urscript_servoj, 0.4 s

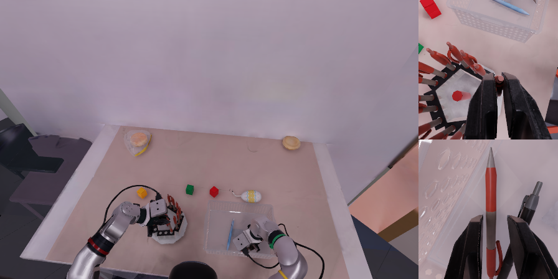R joints -99 -63 119 14 26 -14 60, 276 -188 16, -12 11 -99, 86 52 -5, 23. L joints -81 90 -54 -9 -61 42 -62, 287 135 193, 22 -66 -72, -95 -31 0, 7. Camera -46 -31 991, 68 3 -73, 6 -100 1
servoj([-1.7218, -1.1017, 2.0785, 0.2432, 0.4566, -0.2409, 1.0448]) # right
rq_move(186) # right
servoj([-1.4109, 1.5647, -0.9341, -0.1554, -1.0680, 0.7306, -1.0816]) # left
rq_move(233) # left

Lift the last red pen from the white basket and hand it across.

servoj([-1.7224, -1.1006, 2.0872, 0.2236, 0.4469, -0.2135, 1.0355]) # right
rq_move(187) # right
servoj([-1.5360, 1.5432, -0.9339, -0.1066, -1.0107, 0.8474, -1.1926]) # left
rq_move(255) # left
